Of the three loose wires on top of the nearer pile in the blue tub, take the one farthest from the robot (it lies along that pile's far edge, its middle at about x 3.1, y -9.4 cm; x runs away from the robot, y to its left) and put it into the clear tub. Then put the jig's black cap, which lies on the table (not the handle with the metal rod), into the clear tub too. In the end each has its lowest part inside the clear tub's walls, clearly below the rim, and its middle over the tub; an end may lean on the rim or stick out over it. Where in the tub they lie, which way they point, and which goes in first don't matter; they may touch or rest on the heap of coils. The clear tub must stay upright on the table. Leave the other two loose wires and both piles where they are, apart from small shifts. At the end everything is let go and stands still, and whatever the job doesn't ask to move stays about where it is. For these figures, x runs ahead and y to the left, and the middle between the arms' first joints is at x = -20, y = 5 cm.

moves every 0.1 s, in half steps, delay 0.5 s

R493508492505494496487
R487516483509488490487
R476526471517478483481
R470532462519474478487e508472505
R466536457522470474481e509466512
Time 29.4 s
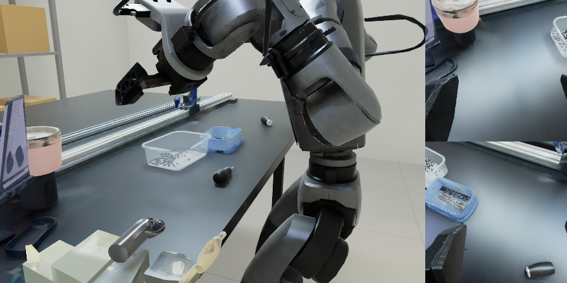C517 R536523511419558487489507599080e592508477 L478523369441556558568496573080e538521346

R464538452521468477486
R461538453522468479480
R464540456523468476486
R467540459522470474481
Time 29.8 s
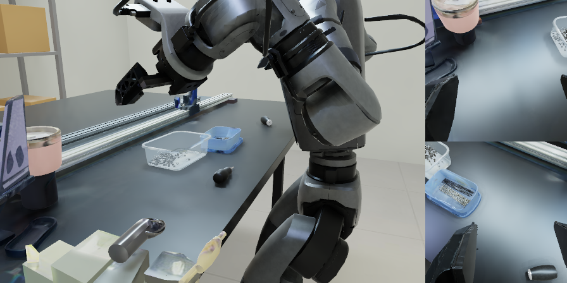C517 R533527508426566485480500598056e592506477 L478523369441556558568496573080e538521346

R469540458522470474487
R469542458522472474483
R469542458522472474489
R472544459522472474500
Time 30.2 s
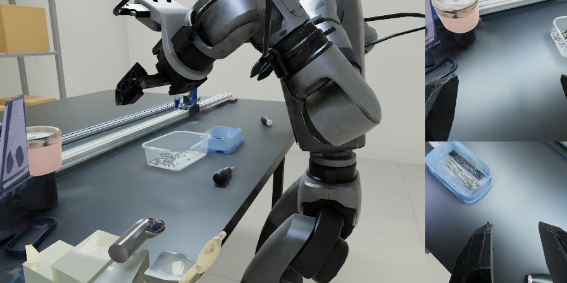C517 R527533499440578480460492591030e591501481 L478523369441556558568496573080e538521346

R474546461522472472500
R476548460522474472500
R482550458521474471500
R488556457519474467500
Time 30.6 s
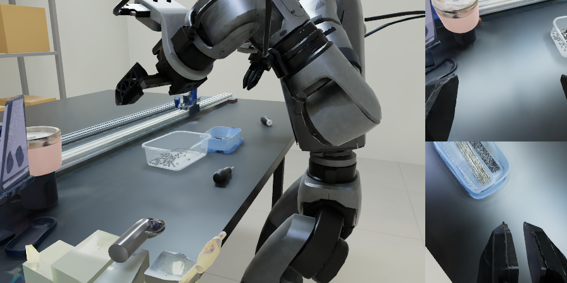C517 R521540492456588482441487580005e584497487 L478523369441556558568496573080e538521346

R490556463523474465500
R492558467523474465500
R493552475523478470500
R498538490518488480500
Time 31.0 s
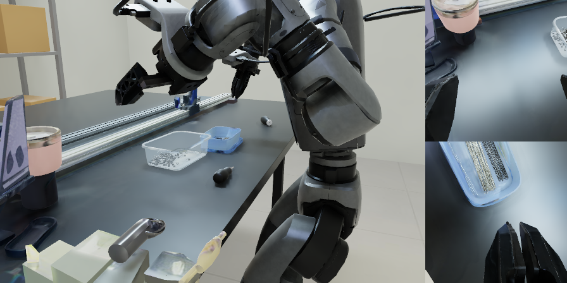C517 R513545484470595488426485565005e569495493 L478523369441556558568496573080e538521346

R498532501513494489500
R496528501509496495500
R487524499507494497500
R485518499506494500500
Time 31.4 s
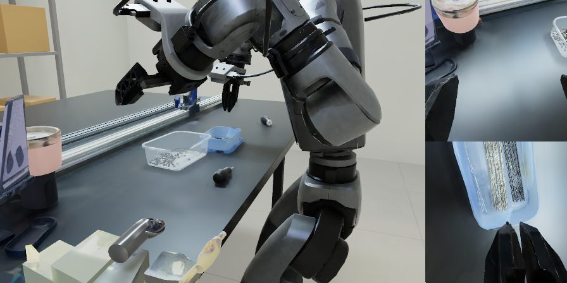C517 R509553477488599496413492549005e554498495 L478523369441556558568496573080e538521346

R486508503505496502500
R489506504504498505500
R488506502504498505500
R488510502
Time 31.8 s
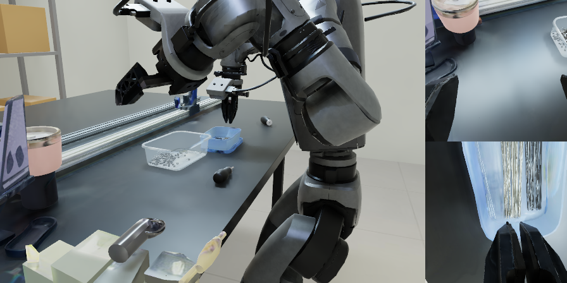C517 R511559475497600500411497546005e547501494 L478523369441556558568496573080e538521346

R487510501
R490510502
R490504502
R488500502
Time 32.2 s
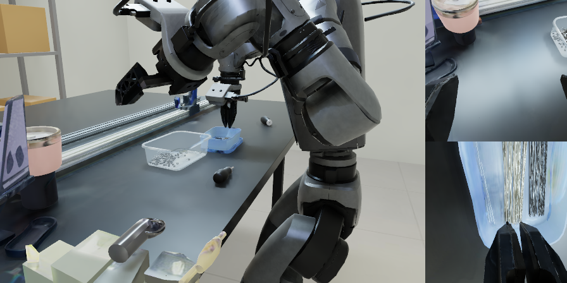C517 R510562476497600501411497545005e546502493 L478523369441556558568496573080e538521346

R487496501
R489496500
R489496500
R489494500
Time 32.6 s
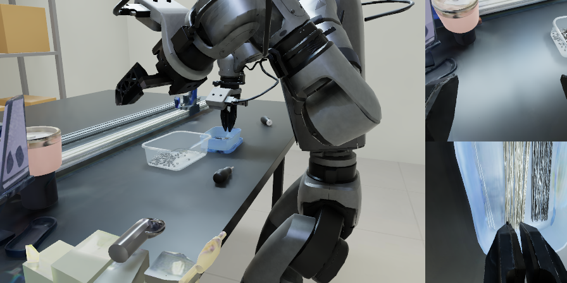C517 R511564476497600502411497545005e546503492 L478523369441556558568496573080e538521346

R489494500
R489496500
R489496500
R489496500
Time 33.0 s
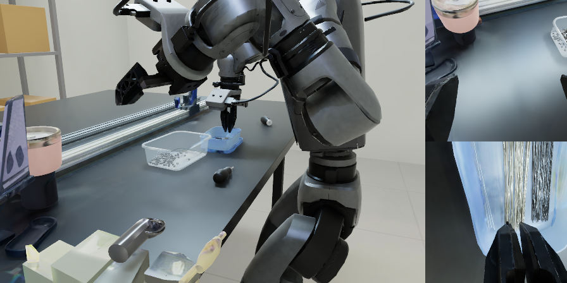C517 R510564476497600502411497545005e546504492 L478523369441556558568496573080e538521346

R489494500
R489494500
R492496501
R492496501
R492496501
R492496501
R492496501
R492496501
R492496501
R492496501
R494496500
R494496500
R494496500
R494496500
R494496500
R496498500
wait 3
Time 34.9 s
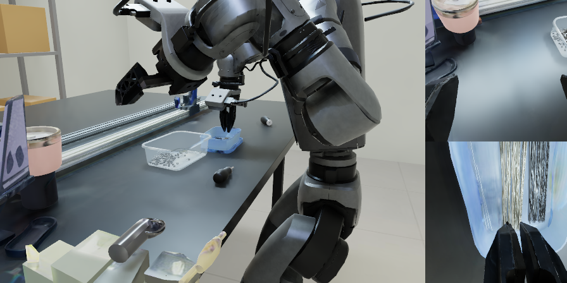C517 R509564476496600502411495544005e546504492 L478523369441556558568496573080e538521346

hold
R496506501
R495512504
R495512504
R497512503
R499512503
R499514503
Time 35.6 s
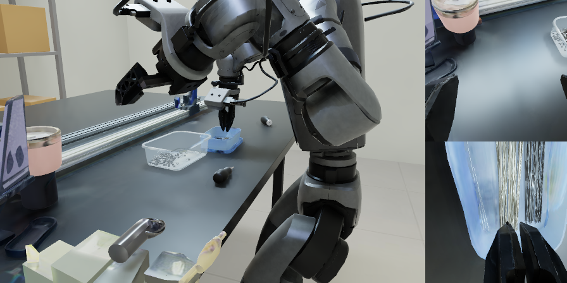C517 R509564476495600503410495544005e545504492 L478523369441556558568496573080e538521346

R499512503
R498510501
R501510502
R503508501
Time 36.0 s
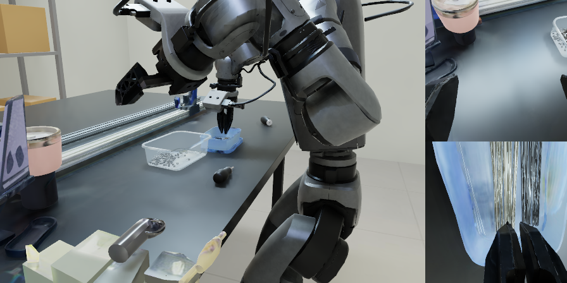C517 R508566476495600503410495544005e545505492 L478523369441556558568496573080e538521346

R502506499
hold
hold
hold
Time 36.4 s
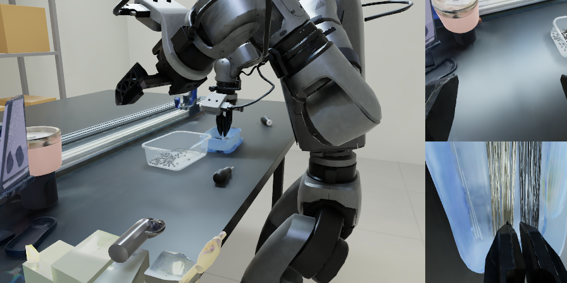C517 R507567476495600503410494544005e545505491 L478523369441556558568496573080e538521346

hold
hold
R503502501
R503504501
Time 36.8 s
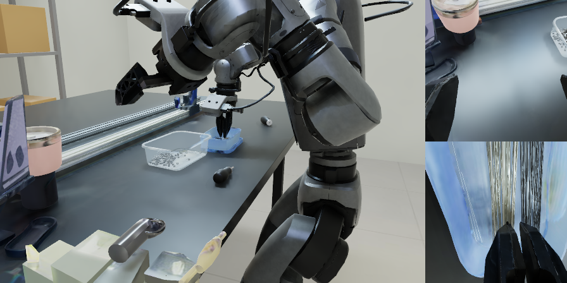C517 R507568476495600503410494544005e545506491 L478523369441556558568496573080e538521346

R500504500
R498504501
hold
R500504500
R502504499
R502504499
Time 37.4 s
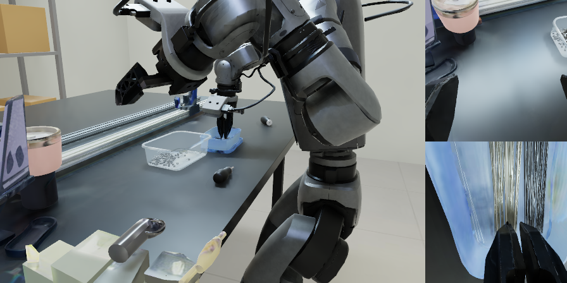C517 R508568476496600503411495544005e545506491 L478523369441556558568496573080e538521346

R502504499
R500500500
hold
hold
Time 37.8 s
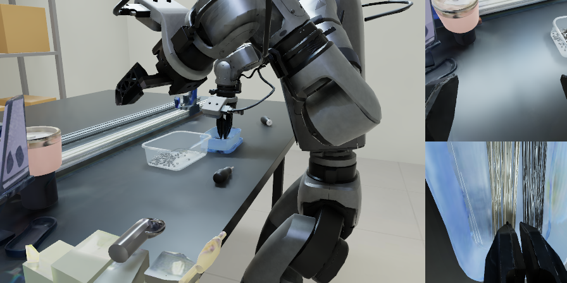C517 R508569477495600503411494544005e545506491 L478523369441556558568496573080e538521346

hold
hold
R502502499
R502502499500500500495
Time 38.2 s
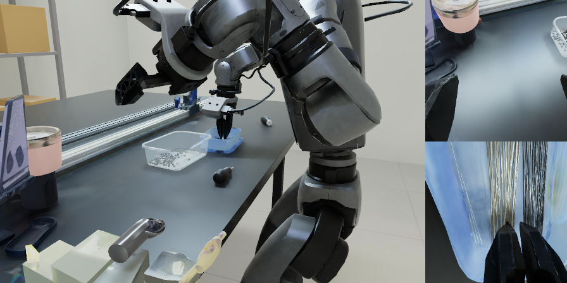C517 R508569477495600503410494544005e545506491 L478523369441556558568496573080e538521346

R500502500500500500495
hold
hold
hold
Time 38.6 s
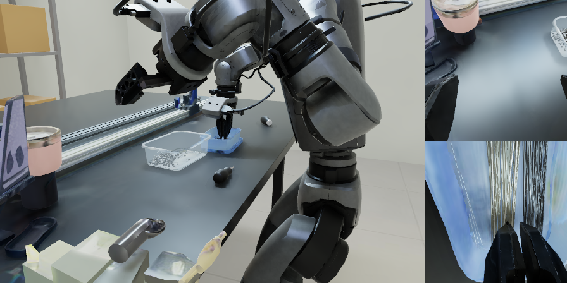C517 R508569477495600503410495544005e545506491 L478523369441556558568496573080e538521346

R502502499500500500508
hold
R502496499
R502490499
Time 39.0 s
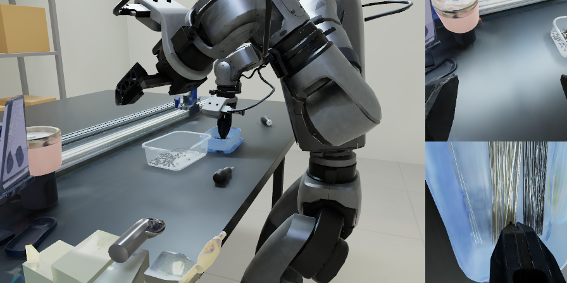C517 R507569476495600503410495544000e545506491 L478523369441556558568496573080e538521346

R502466499
R499444498
R495418498
R495404498
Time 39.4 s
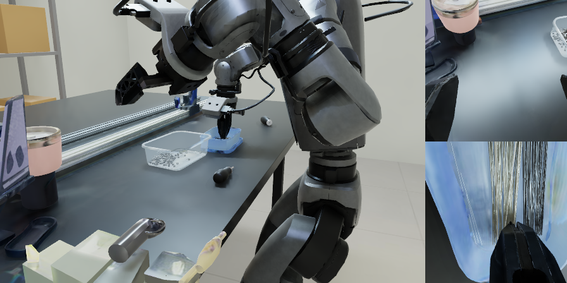C517 R507569477495600503410495544000e545506491 L478523369441556558568496573080e538521346

R497432497
R502470495
R504496494
hold
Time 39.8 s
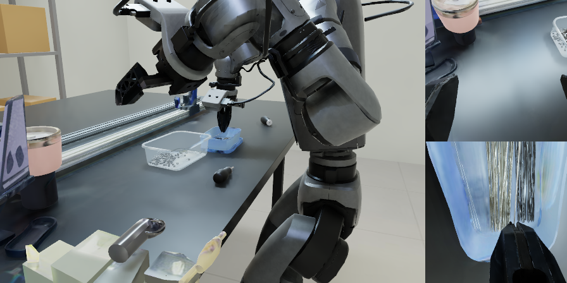C517 R507561477495600504410494544000e545502492 L478523369441556558568496573080e538521346

hold
hold
hold
hold
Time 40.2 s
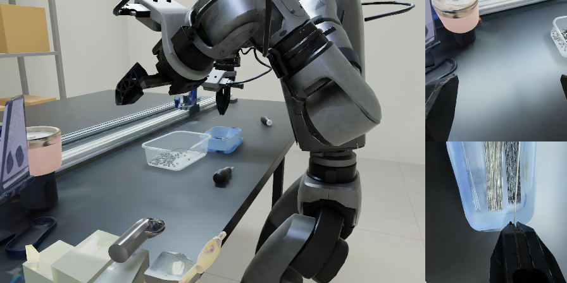C517 R506553477495600503410494544000e544497494 L478523369441556558568496573080e538521346

hold
hold
hold
hold
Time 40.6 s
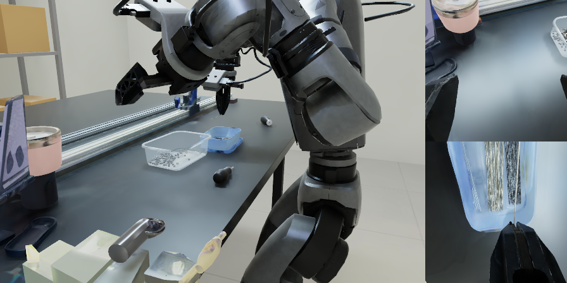C517 R506552477495600503410494544000e544497494 L478523369441556558568496573080e538521346

hold
hold
hold
hold
hold
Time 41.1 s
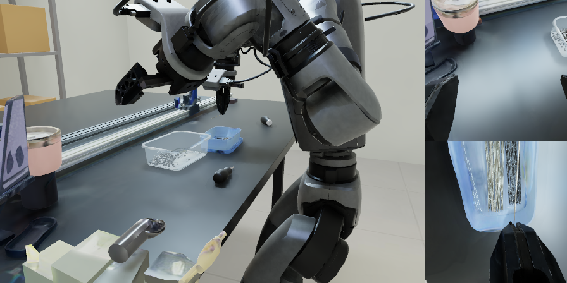C517 R506552477495600503410494544000e544497494 L478523369441556558568496573080e538521346

hold
hold
hold
hold
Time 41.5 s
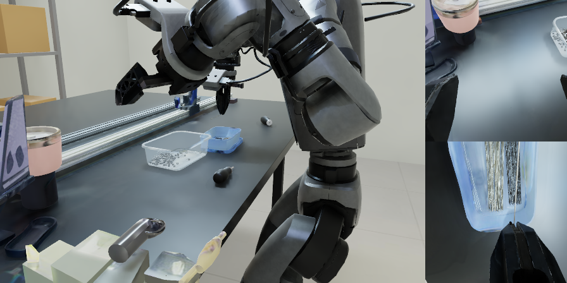C517 R506552477495600503410494544000e544497494 L478523369441556558568496573080e538521346

hold
hold
hold
hold
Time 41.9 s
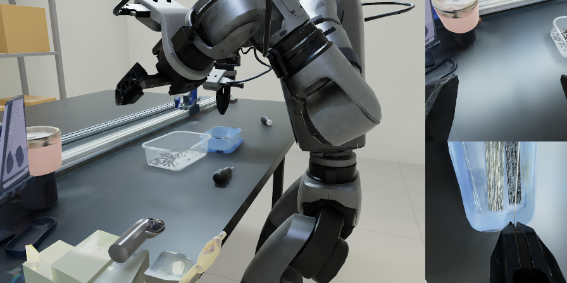C517 R506552477495600503410494544000e544497494 L478523369441556558568496573080e538521346

hold
hold
hold
hold
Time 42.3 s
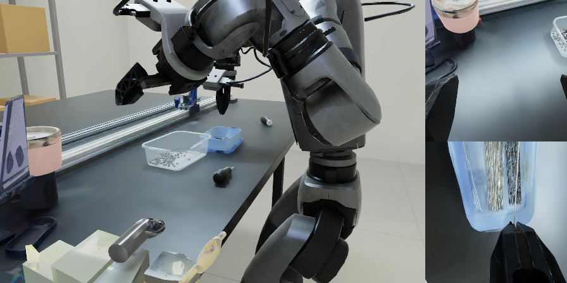C517 R506552477495600503410494544000e544497494 L478523369441556558568496573080e538521346

hold
hold
hold
hold
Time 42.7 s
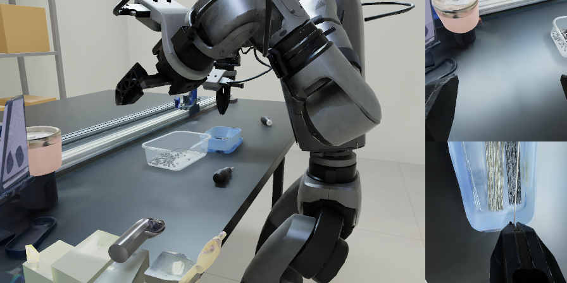C517 R506552477495600503410494544000e544497494 L478523369441556558568496573080e538521346

hold
hold
hold
hold
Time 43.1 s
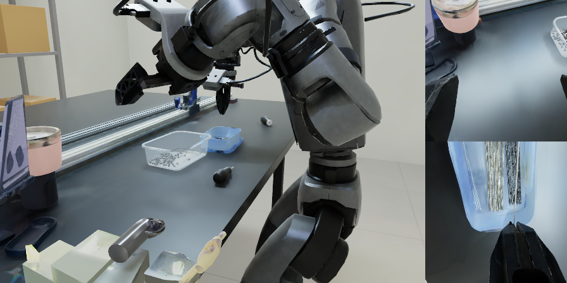C517 R506552477495600503410494544000e544497494 L478523369441556558568496573080e538521346

hold
hold
hold
hold
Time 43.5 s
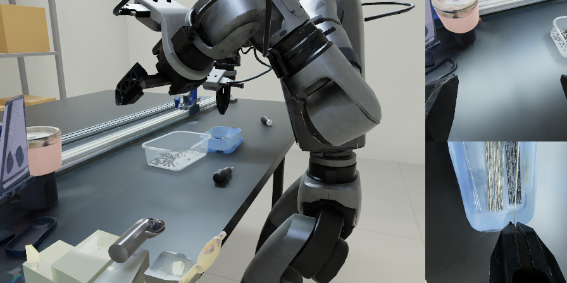C517 R506552477495600503410494544000e544497494 L478523369441556558568496573080e538521346

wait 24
R489498483498496501500
R478498466494494502500
R467498446490490502500
R462498440490488502500
R467498453492490501500
R467498453492492501500
R462498446490490502500
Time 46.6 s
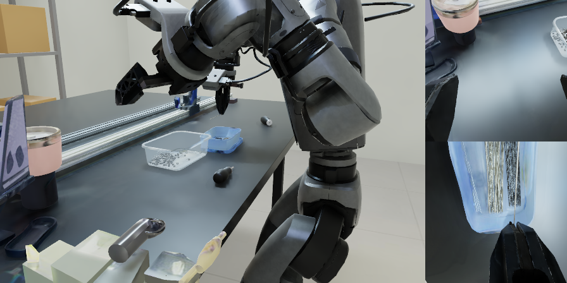C517 R505552474494600501409494542000e542497493 L478523369441556558568496573080e538521346

R465498449492490501500
R471498458494492500500
R474498461494492500500
R474498461494492500500
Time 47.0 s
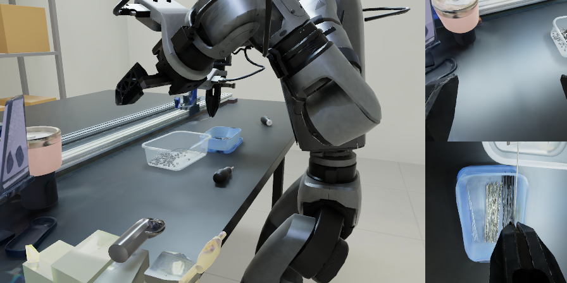C517 R499552464493600494407496536000e534500489 L478523369441556558568496573080e538521346

R479498467494494500500
R484498476496494501500
R486498480496496501500
R487496482496496501500
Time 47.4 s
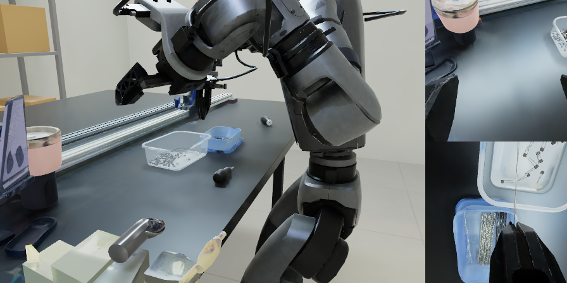C517 R493551455493599488405497531000e528501485 L478523369441556558568496573080e538521346

R487496483
R488494485496496501500
R487494483
R489494483496496501500
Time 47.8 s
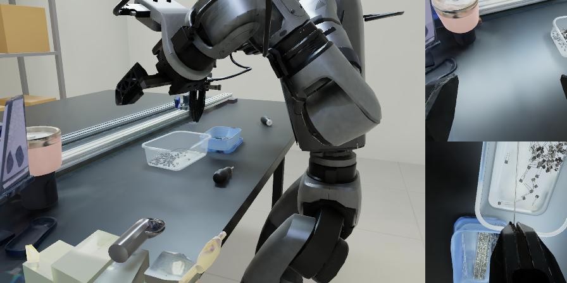C517 R490551450493599485404498528000e525502482 L478523369441556558568496573080e538521346

R489494483
R491496488
R493496492
R496496495
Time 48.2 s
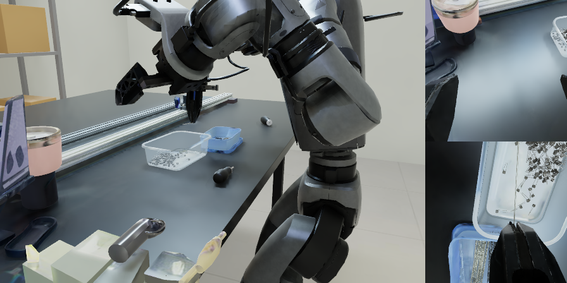C517 R488551448494598483404498527000e524502481 L478523369441556558568496573080e538521346

R496496495
R496496495
R496496495
R496496495
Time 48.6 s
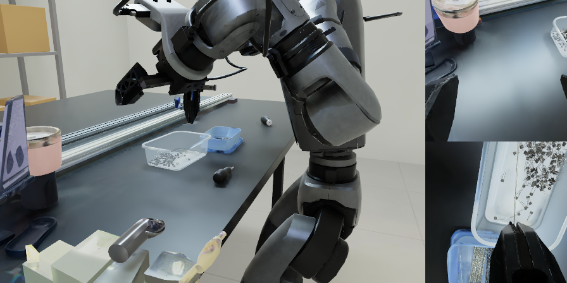C517 R487551446494598482404499526000e523502479 L478523369441556558568496573080e538521346

R496496495
R497496497
R499496496
hold
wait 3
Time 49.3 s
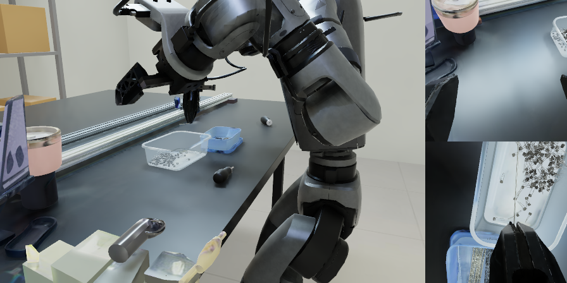C517 R487551446493598482403498526000e523502479 L478523369441556558568496573080e538521346

R499516496502498499500
R495532493506498500500
R492552495510500498500
R491558499512502498500
R492552501512502498500
R493544505508502499500
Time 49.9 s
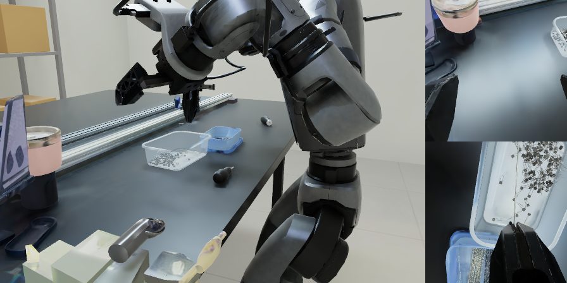C517 R487551445494598482403498525000e522503478 L478523369441556558568496573080e538521346

R496538506506502500500
R498532505
R497526503
R499522503
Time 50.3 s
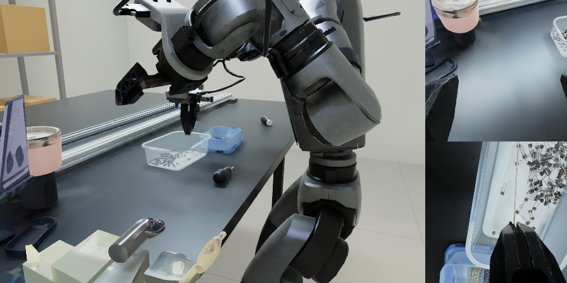C517 R486559443495599486403499525000e521506475 L478523369441556558568496573080e538521346

R500514504
R501512504
R501516504
R501518504
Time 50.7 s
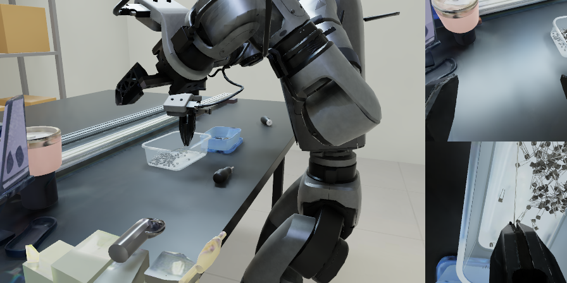C517 R485564443496599488403499525000e521509472 L478523369441556558568496573080e538521346

R501518502
R501514502
R501510504
R501506504504498500514
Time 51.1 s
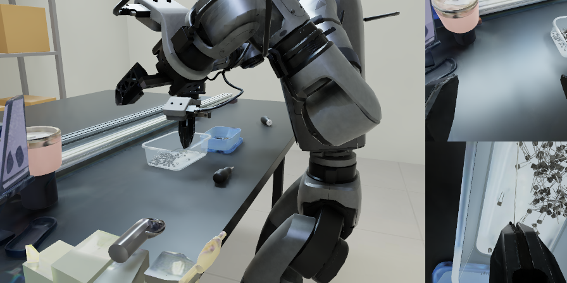C517 R485566443495599488403499526000e521510472 L478523369441556558568496573080e538521346

R501506502504498500512
R501504504503498501506
R501502504
hold
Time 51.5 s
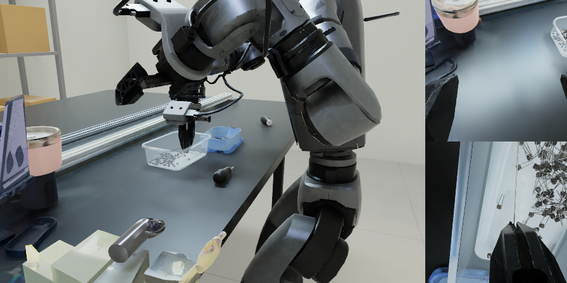C517 R485568443495599488403499526000e521511471 L478523369441556558568496573080e538521346

hold
R501504502
R501504502
R501504502
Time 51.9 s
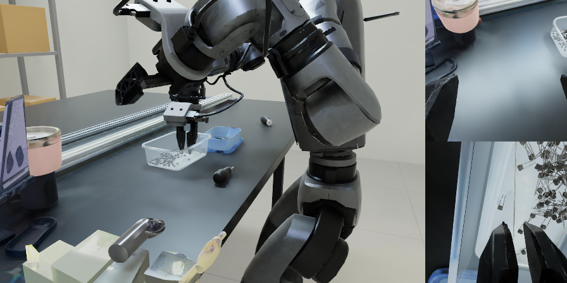C517 R485568443495599488403498525011e521511471 L478523369441556558568496573080e538521346

R501504502
R501504502
R501504502
hold
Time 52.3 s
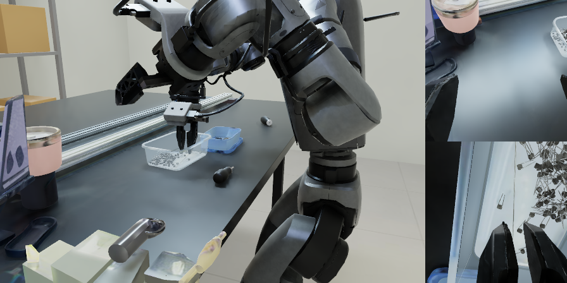C517 R485568443495599488403498525011e521511471 L478523369441556558568496573080e538521346

R503504501
hold
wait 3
R503476503
R504452505
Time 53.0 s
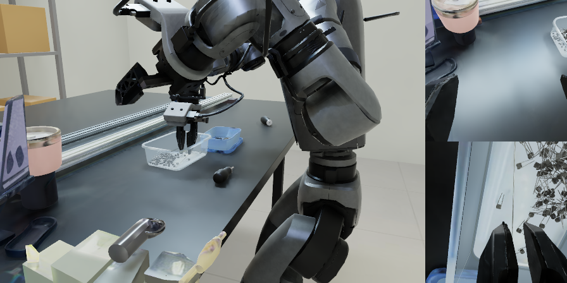C517 R485568443495599489403498525011e521511472 L478523369441556558568496573080e538521346

R517432521504496499500
R531428535503494497500
R545444549505492496506
R552464551505488496506
R550476552506486498500
R550480553506486498500
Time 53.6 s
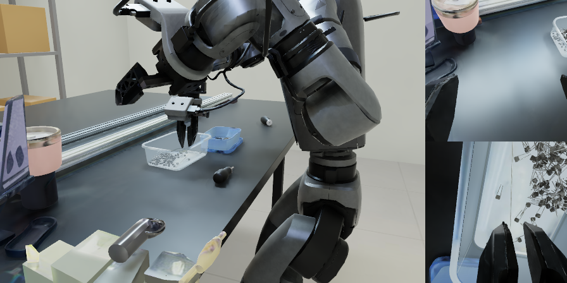C517 R485562445494599491403497524011e522507475 L478523369441556558568496573080e538521346

R551482555506486498500
R549480556506486498500
R530486533503488501500
R528488534503488501509
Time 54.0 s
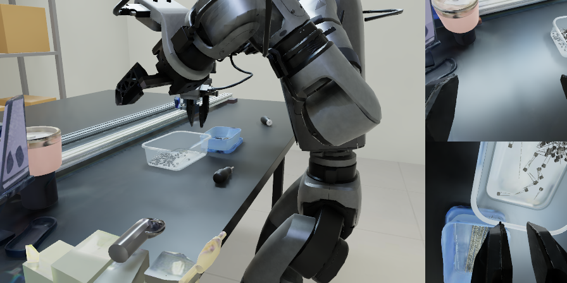C517 R493554456496600495402497520017e527501484 L478523369441556558568496573080e538521346

R535490547504488500509
R543486563507488502505e569456525
R526490535503490501500e544468513
R532496533502490499509
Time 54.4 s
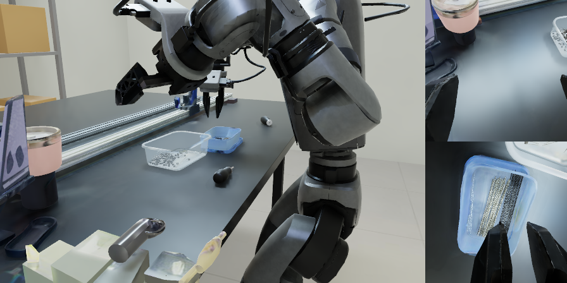C517 R502551467497600499401498513017e538495492 L478523369441556558568496573080e538521346

R538500543503490497509
R550500562507490497505
R529500536502490499500
R528500541503490501509
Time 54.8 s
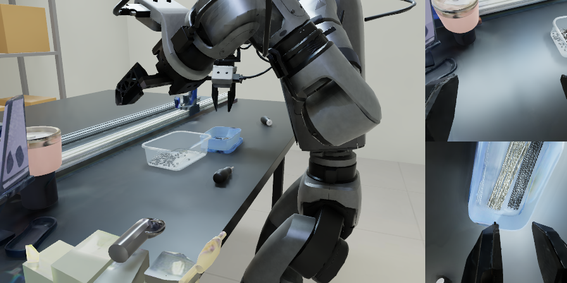C517 R508549476497600503400496507026e548490495 L478523369441556558568496573080e538521346

R535500551504490500509
R549500567508492499500
R531502542504492499500
R532506544504492499500
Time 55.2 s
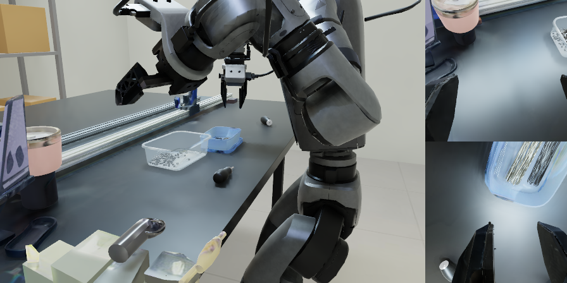C517 R515549484498600506400498501034e557484496 L478523369441556558568496573080e538521346

R539510556506492498500
R554512574509492496500
R536508548506496498500
R536512548506496498500
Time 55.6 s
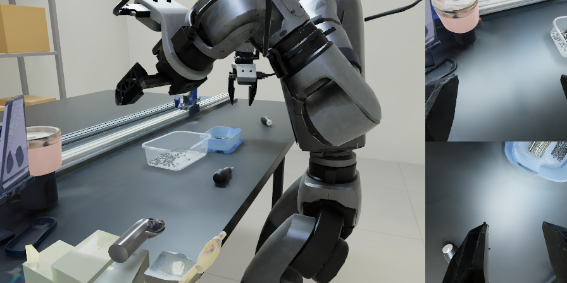C517 R521549493497600509400497495043e564479495 L478523369441556558568496573080e538521346

R544514558506494500500
R557518575509494496500
R542510554507496497500
R541510551507496497500
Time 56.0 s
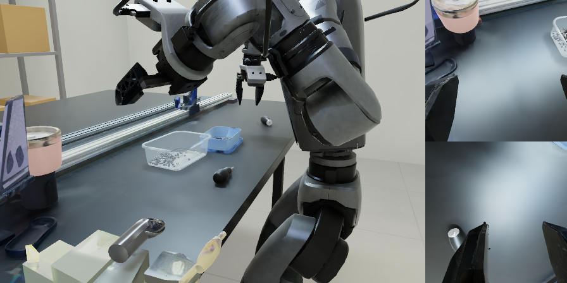C517 R527551501496599512401497489043e567476493 L478523369441556558568496573080e538521346

R543510552507496497500
R549512560509498496500
R542508554507498497500
R535506540505500496500
